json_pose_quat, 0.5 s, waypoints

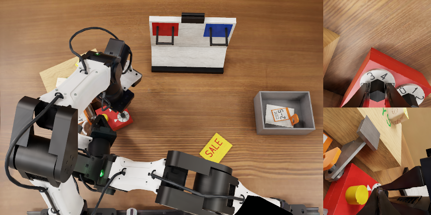R 274 199 76, 92 7 -38, 37 -43 83, 0. L 325 158 49, 0 0 -100, -57 -82 -1, 13. Camera 12 24 910, 33 0 -94, -2 -100 -1
{"right": {"position": [0.274, 0.199, 0.076], "rotation": [0.274, 0.690, 0.461, 0.486], "gripper": 0.000}, "left": {"position": [0.325, 0.158, 0.049], "rotation": [0.003, -0.954, 0.300, -0.001], "gripper": 0.013}}

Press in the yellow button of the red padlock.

{"right": {"position": [0.276, 0.195, 0.066], "rotation": [0.290, 0.699, 0.449, 0.476]}, "left": {"position": [0.327, 0.157, 0.050], "rotation": [0.003, -0.954, 0.299, -0.003], "gripper": 0.006}}
